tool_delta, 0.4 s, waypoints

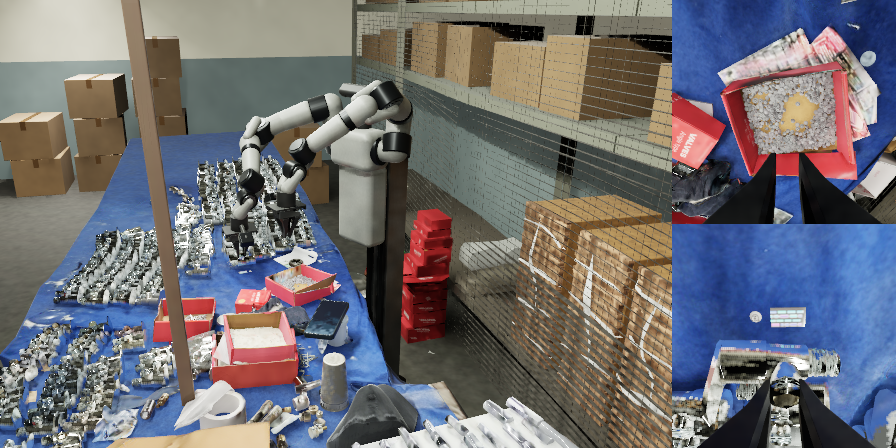R -309 750 1775, -2 100 7, -93 1 -37, 17. L -147 632 1650, -1 100 0, 85 1 53, 14. Base. Camera 808, 0 34 94, 100 0 0

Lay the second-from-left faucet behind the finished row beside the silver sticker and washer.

R499498507500499500485 L500500500500500500501 B500500500
